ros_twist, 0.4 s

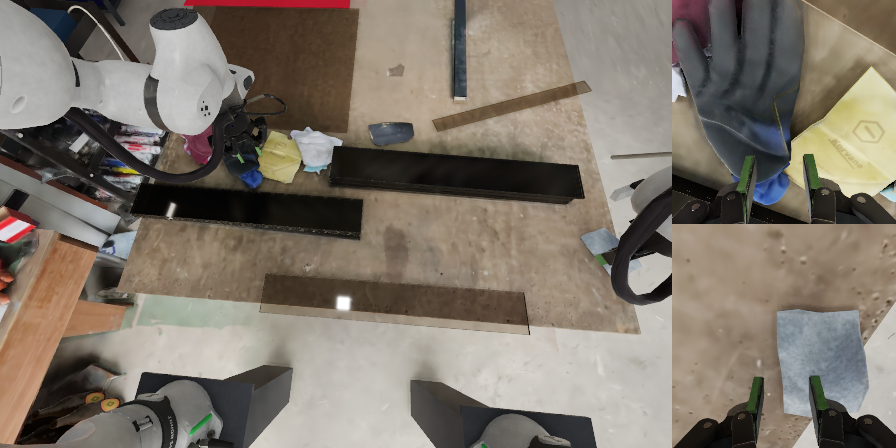R 396 -561 37, -1 0 -100, 44 -90 0, 41. L 598 281 54, 0 0 -100, 47 -88 0, 42. Camera 188 0 675, 35 7 -93, 8 -100 -4

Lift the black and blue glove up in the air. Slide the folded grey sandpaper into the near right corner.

right_twist: {linear: {x: 0.006, y: 0.004, z: -0.009}, angular: {x: 0.00, y: 0.00, z: 0.00}}
right_gripper: {position: 0.041}
left_twist: {linear: {x: 0.019, y: 0.005, z: -0.009}, angular: {x: 0.00, y: 0.00, z: 0.02}}
left_gripper: {position: 0.042}
